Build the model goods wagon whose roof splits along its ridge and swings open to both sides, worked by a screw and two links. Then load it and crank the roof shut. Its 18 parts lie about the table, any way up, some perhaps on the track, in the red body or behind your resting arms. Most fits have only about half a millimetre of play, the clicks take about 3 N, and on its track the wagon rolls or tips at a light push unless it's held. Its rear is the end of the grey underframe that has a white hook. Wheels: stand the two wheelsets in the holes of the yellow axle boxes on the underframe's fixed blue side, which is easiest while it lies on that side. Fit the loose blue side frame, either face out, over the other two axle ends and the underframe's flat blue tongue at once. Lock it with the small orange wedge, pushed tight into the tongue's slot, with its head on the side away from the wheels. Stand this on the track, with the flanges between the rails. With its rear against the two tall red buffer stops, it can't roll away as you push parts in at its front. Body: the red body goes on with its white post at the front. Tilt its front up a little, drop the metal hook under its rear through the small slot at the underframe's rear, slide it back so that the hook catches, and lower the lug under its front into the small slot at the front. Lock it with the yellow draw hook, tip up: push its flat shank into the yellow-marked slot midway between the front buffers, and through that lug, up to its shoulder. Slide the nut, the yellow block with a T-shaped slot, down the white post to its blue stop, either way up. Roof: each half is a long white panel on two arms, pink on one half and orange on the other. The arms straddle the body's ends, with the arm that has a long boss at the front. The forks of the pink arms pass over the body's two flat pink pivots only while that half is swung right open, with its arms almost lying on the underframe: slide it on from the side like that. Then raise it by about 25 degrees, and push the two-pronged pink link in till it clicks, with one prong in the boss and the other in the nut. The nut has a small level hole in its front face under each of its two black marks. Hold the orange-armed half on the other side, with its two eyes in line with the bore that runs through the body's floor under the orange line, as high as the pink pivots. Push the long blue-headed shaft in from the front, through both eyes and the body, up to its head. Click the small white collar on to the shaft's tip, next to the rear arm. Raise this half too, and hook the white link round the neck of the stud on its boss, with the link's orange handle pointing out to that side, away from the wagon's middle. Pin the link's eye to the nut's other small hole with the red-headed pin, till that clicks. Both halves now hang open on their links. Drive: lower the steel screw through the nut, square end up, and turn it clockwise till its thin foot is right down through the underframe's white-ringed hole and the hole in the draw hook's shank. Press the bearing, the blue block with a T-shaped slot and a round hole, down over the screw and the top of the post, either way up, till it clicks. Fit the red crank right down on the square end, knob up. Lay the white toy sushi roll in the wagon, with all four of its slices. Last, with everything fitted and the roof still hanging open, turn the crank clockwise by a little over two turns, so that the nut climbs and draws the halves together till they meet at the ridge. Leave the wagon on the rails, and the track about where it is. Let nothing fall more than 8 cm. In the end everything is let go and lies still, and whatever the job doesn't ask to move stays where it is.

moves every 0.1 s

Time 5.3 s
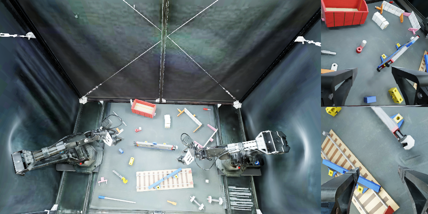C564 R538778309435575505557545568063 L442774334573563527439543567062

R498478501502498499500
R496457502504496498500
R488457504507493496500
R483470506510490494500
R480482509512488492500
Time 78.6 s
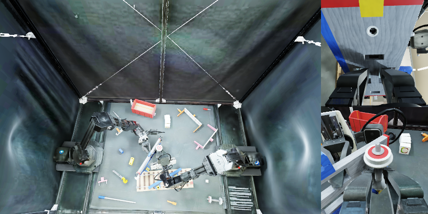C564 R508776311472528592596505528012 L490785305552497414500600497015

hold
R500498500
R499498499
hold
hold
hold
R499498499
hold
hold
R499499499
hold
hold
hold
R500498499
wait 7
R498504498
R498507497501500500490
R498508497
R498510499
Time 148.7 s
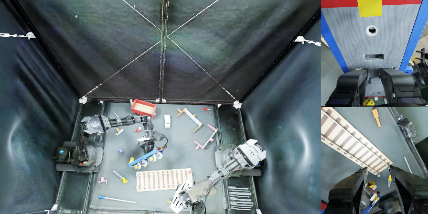C564 R526754246480598506439492421035 L488774303505540408559573535015

R517511474511479502500 L504485497516515486490
R517517473511478502500 L505484496516515486490
R513530479509483502500 L504485497514513488490
R509541486507488501500 L505486496512511489490
R506546491505491500500 L505487497511510490490
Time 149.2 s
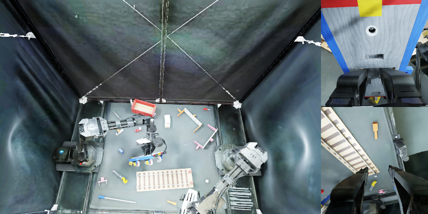C564 R534763236474596511463501407033 L489770302493558419577555533015

R503548495504495500500 L505487497510510490490
R502550497503497499500 L505486497510510490490
R502550499503498499500 L506486497510509489490
R502537500 L506488497508506491490
R502536500 L506488497508506492490
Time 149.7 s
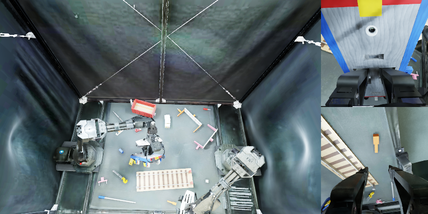C564 R534780235473596512466502406033 L489768301488569428586544528015

R502542499 L506488498509508491490
R503549500 L507486497510509490490
R503537500 L507488496507507492490
R503521500 L507487496509509491490
R503511500 L507486497512512489490
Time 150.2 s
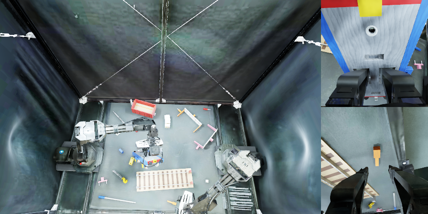C564 R534791235473596512466502406033 L489767301485578439592534520015

R503508500 L507484496514515488490
R503508500 L507484495515516488490
R503507500 L507484495515516488490
R503507500 L506484496515516488490
R503507500 L507484496515516488490
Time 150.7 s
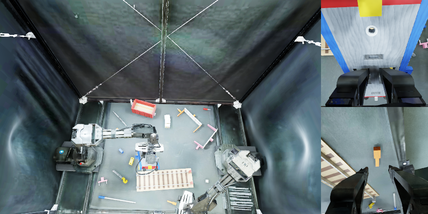C564 R534792235473596512466502406033 L489763298482590460598520501015

R503507500 L508484495515516488490
R504507500 L508484495515516488490
R503507499 L509484496515516488490
R503505500 L509484496515517489490
R502505501 L510485496515517489490
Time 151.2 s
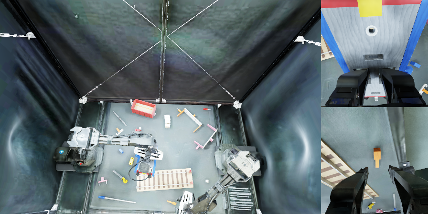C564 R534792234473596512466503406033 L490761296484597482597512480015

R502504500 L510485495514517490490
R502505500 L510485495514517490490
R502504500 L510484495514517490490
R502504500 L511484495515517490490
R502504500 L511486494515517490490
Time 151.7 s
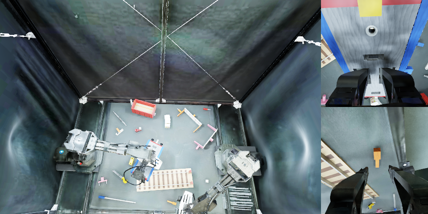C564 R534792234473596512466503406033 L491759293490599506589512456015

R502504500 L511487494514518490490
R502505500 L510488493514518491490
R501503500 L509490494514517493490
R501502501 L509491494515518493490
L509491494515518493490
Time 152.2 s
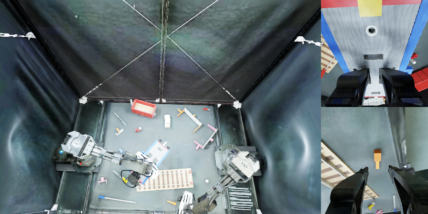C564 R535793234474596513467504406033 L493757290502596527575517436015

L511492494514518493490
L512493493514519494490
L512494493514519494490
L513495492513519494490
L515498490512520494490
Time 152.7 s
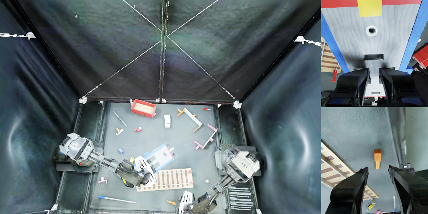C564 R535793234474596513467504406033 L495758285517588544552530420015

L517500489512521494490
L519505486510522495490
L521510484509522496490
L525517483505521496490
L527526481503520497490
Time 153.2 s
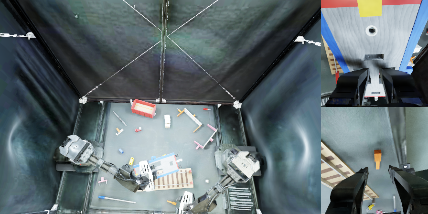C564 R535793234474596513467504406033 L500764279533583545526537411015

L524523483501516497490
L524526485499512497490
L525527486497510497490
L524529488496509498490
L518520493497506498490
